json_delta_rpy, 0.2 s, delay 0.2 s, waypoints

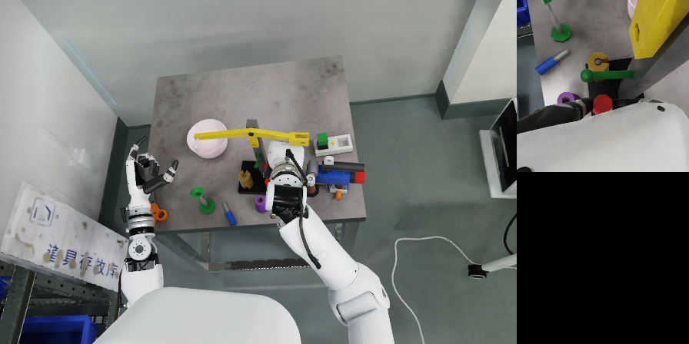R 534 12 113, 10 63 -77, 99 -16 -1, 16, tips -38 130 188, -45 166 207, -50 121 152, -70 125 143, -91 130 136. L 563 282 152, 74 -58 35, 57 81 13, 100, tips 19 64 198, 18 194 209, 33 118 159, 55 122 155, 77 127 151. Camera 123 -129 908, 44 18 -88, 9 -98 -15

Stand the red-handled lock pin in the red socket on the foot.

{"right": {"position": {"x": -2.1, "y": 3.9, "z": -2.5}, "rotation": {"roll": 0.0, "pitch": -0.1, "yaw": 0.1}, "grip": 0.10, "thumb": {"thumb_x": -0.2, "thumb_y": -1.2, "thumb_z": 0.4}, "index": {"index_x": 0.0, "index_y": 0.2, "index_z": 0.0}}}
